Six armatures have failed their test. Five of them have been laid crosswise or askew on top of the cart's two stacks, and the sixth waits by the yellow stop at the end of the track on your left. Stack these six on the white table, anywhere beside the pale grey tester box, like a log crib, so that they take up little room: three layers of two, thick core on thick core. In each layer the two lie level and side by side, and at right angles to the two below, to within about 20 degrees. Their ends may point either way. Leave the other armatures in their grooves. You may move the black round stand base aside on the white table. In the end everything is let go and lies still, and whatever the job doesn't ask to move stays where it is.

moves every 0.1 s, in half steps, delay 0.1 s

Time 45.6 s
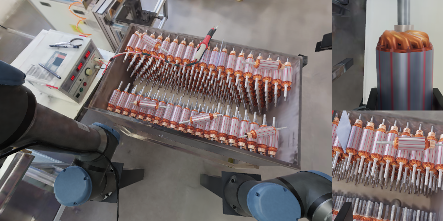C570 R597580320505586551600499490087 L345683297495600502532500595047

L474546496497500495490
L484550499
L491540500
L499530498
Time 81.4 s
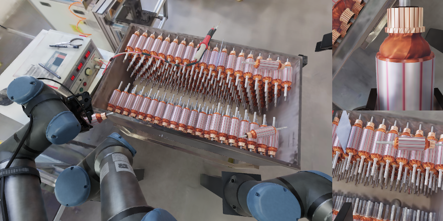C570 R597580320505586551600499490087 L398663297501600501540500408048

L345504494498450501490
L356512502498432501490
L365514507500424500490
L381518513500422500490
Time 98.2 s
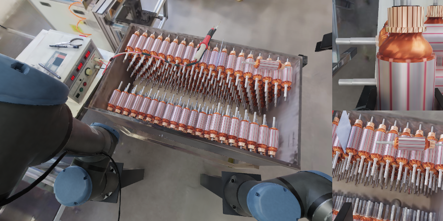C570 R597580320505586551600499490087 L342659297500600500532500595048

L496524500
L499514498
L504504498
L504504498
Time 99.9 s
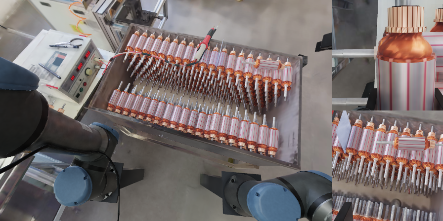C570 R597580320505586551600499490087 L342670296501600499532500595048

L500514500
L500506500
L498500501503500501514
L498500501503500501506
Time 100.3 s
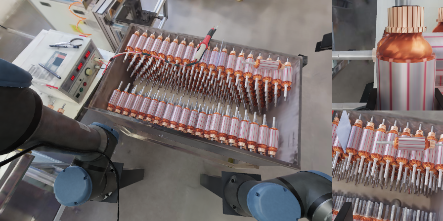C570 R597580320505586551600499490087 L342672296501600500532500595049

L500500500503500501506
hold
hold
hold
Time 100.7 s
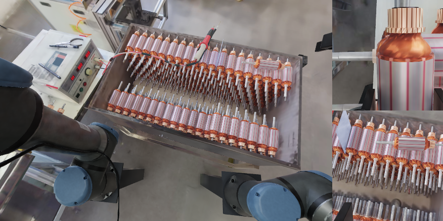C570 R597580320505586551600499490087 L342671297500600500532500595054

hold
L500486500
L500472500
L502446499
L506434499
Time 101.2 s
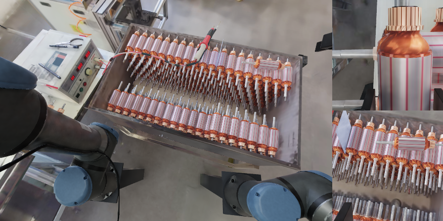C570 R597580320505586551600499490087 L343667296500600500532500595054

L529430496
L549440493
L579450495498506501500
L594456499498512501500
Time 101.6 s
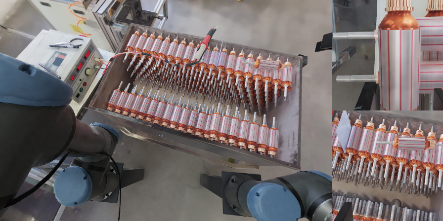C570 R597580320505586551600499490087 L352655295500600500533500594054

L613472512498526505511
L621484524499534507511
L633494536499544507511
L640492537499548507500
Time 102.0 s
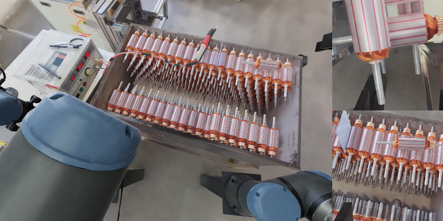C570 R597580320505586551600499490087 L374652300496600500553502585065

L644494540502550508500
L645496539502550508500
L645498541502550508500
L645498541502550508500
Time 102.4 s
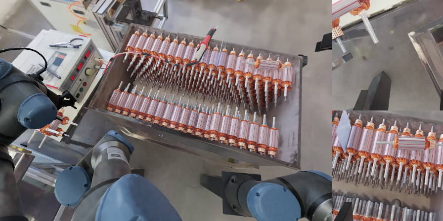C570 R597580320505586551600499490087 L397651306492600502574504567065

L644498544502550508500
L644498546503550507500
L643500547503550507500
L643498549505550506500
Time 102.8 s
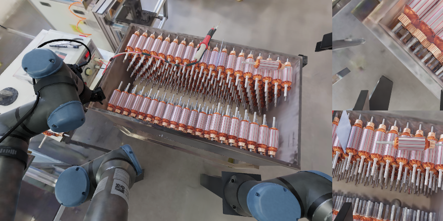C570 R597580320505586551600499490087 L426651315489599508592508538065

L643498549505550506500
L643498549505550506500
L643498547505550506500
L643498547507550506500
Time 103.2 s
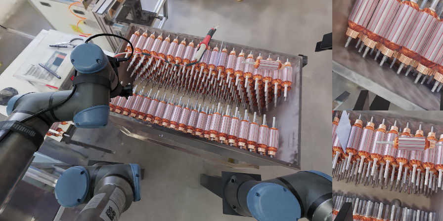C570 R597580320505586551600499490087 L452651324488598515599511508065

L643498549507550506500
L643500549507552506500
L644500550507552506500
L645500548508552503500
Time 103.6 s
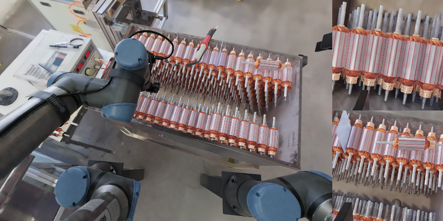C570 R597580320505586551600499490087 L474651331491597522597514480065

L645498548510550502500
L645498548507550501500
L645500548507550501500
L645500548507552501500
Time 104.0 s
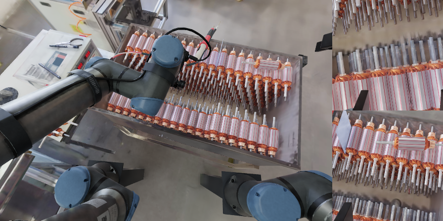C570 R597580320505586551600499490087 L504650341499596529584517449065

L646500545509552500500
L647500547508552498500
L647500547508550498500
L647500547508550498500
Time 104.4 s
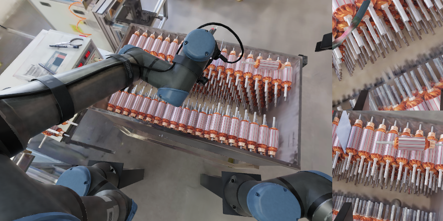C570 R597580320505586551600499490087 L526650349508594533567519428065

L646500545508550498500
L646502545507552497500
L646502545506552495500
L647502547506552495500
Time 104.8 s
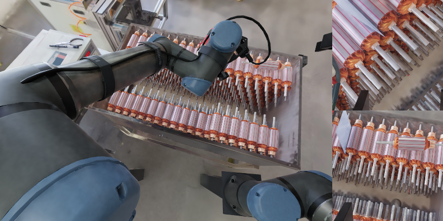C570 R597580320505586551600499490087 L556650358522592532538523410065

L647500547506552495500
L646502545506552495500
L645502543506552495500
L645504543505550496500
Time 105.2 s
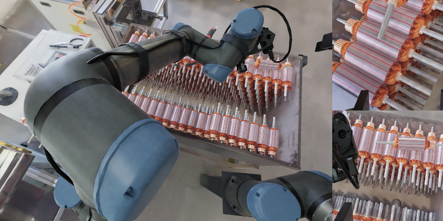C570 R597580320505586551600499490087 L582650367535590527508526404065

L634510537505544496500
L621518534502538495500
L595534525501526497500
L580546521501516497500
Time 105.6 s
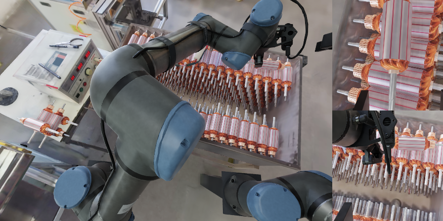C570 R597580320505586551600499490087 L601652373542588521489528405065

L553546509500506500500
L536536506
L516518501
L506510499
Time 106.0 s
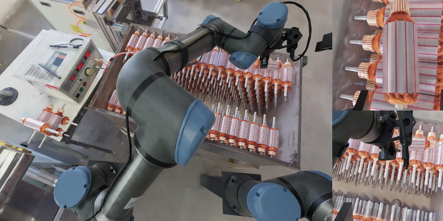C570 R597580320505586551600499490087 L608658374543588519486528405065

hold
hold
L513510500
L525518502
L546540505
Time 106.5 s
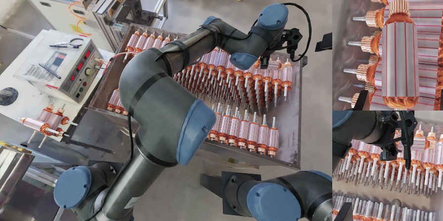C570 R597580320505586551600499490087 L611660374543588520486528405065

L556554507
L553564509
L539562508
L523550507
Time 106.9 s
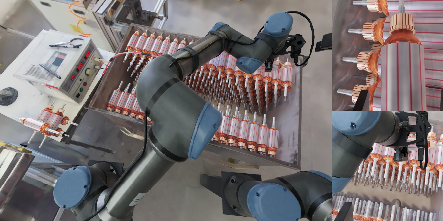C570 R597580320505586551600499490087 L619670376543588519486528405065

L519536507
L509518505
L503508503
L500500500500500500460
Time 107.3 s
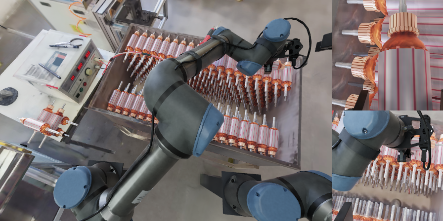C570 R597580320505586551600499490087 L621673377543588519486528405065

L500498500500500500460
L500496500500500500460
L500492500501500502460
L500492500501500502460
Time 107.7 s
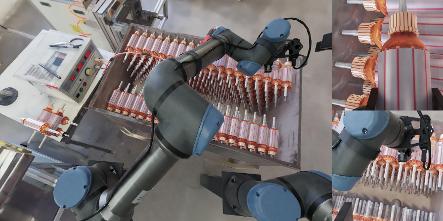C570 R597580320505586551600499490087 L621673376542589519486527405047

L500492500500500500460
L503494501501500497460
L503494501
L501492502
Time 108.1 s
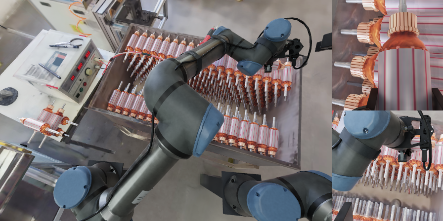C570 R597580320505586551600499490087 L621673376543588519486528405047

L500492500
L500494500
L501494502
L501494502
L501494502
L501496502
hold
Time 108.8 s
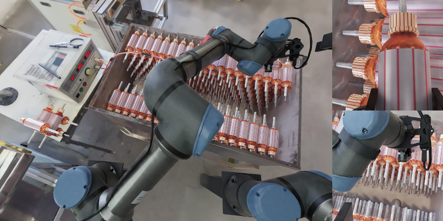C570 R597580320505586551600499490087 L621673376543588520486528405047

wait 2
L500486500
L500472500
L499436498
L500408500
L487396495498496501490
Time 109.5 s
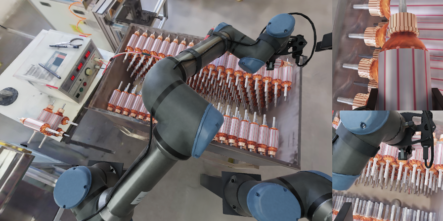C570 R597580320505586551600499490087 L621664376543588520486528405047

L474406492498492501490
L443434482498482501490
L427454476498476501490
L394480465496464500490
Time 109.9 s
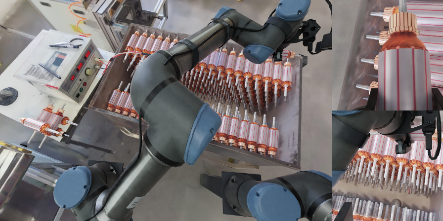C570 R597580320505586551600499490087 L611650373540589523497527404047

L377488462496458500490
L358500455496454500490
L356496456496452500490
L355498452495452498490
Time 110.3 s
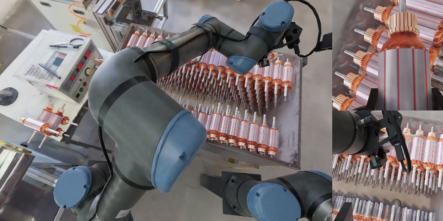C570 R597580320505586551600499490087 L586649365533589531525524406047

L353500453495450498490
L355500452497452497490
L354500455497452497490
L354500455497452497490
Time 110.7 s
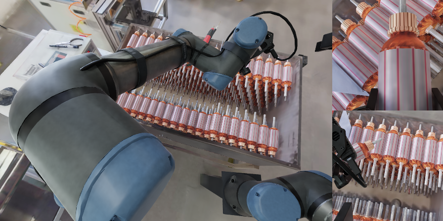C570 R597580320505586551600499490087 L563648358525590537549521416047

L353502453497452497490
L355502452497452497490
L355502452496452495490
L353502453496450495490
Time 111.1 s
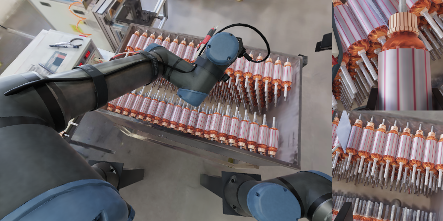C570 R597580320505586551600499490087 L537648349515590541573518434047

L352502451496450495490
L352502451498452496490
L355502452498452496490
L352504451498452496490
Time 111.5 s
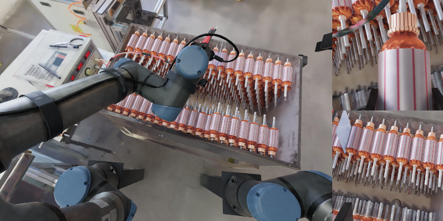C570 R597580320505586551600499490087 L508648340504590543591514462047

L353502453497450495490
L352504451498452496490
L354504450498452496490
L351504449498452496490
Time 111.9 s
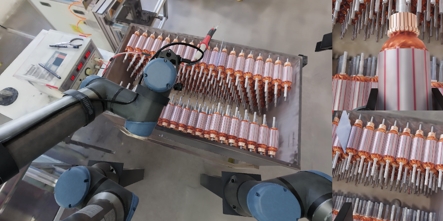C570 R597580320505586551600499490087 L485648332495591542599511487047

L351504449500450496490
L352504451500450496490
L354504450500452496490
L354504450500452496490
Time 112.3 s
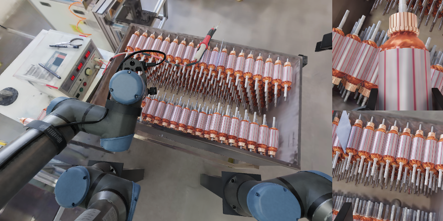C570 R597580320505586551600499490087 L455648323485591539597507522047

L355504448500452496490
L355506448500450496490
L354504450502452495490
L354506450502452495490
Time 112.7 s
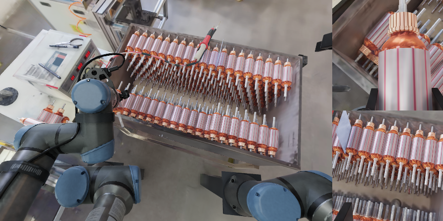C570 R597580320505586551600499490087 L429648314476591535586504550047

L355504452503452497490
L355506457501452497490
L354504466501454497490
L351506478501458497490
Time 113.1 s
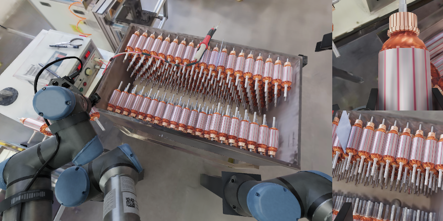C570 R597580320505586551600499490087 L406648308469591529570502571047

L350504485501460497490
L351504500501464497490
L349504508501466497490
L351504520499468498490
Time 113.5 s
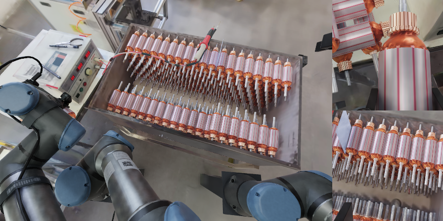C570 R597580320505586551600499490087 L379648307464591522552500586047

L353504521499470498490
L371506522499474498490
L387512517500478500490
L417532516500484500490
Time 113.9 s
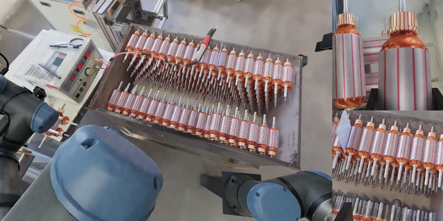C570 R597580320505586551600499490087 L353649311461591515535500594047

L435548512498490501490
L466552507
L481542502
L497524499
